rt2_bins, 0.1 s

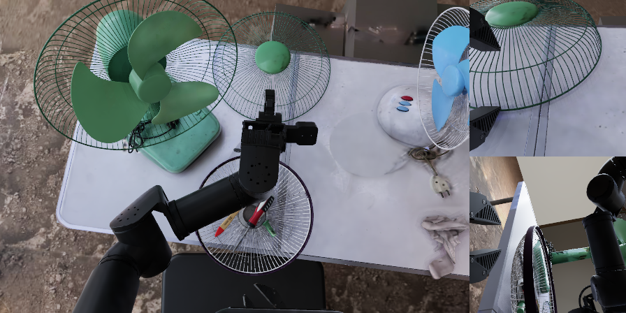R 67 -11 25, 73 68 -1, 67 -72 -17, 34. L 553 -50 34, 65 -5 -76, -75 5 -65, 75. Camera 198 37 993, 22 0 -98, 1 -100 0

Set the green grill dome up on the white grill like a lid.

0 128 128 128 128 128 128 174 134 126 128 127 129 126 76
